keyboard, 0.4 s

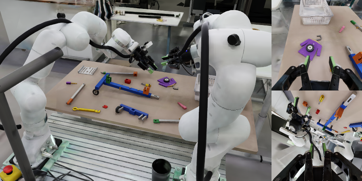R 157 596 1187, -81 44 38, -13 50 -86, 27. L 114 739 1344, 70 57 -42, -46 -9 -89, 57. Camera 829, 0 55 83, 100 0 0

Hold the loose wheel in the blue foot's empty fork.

L> d28 f16 w8 i1 e7 l4 x1
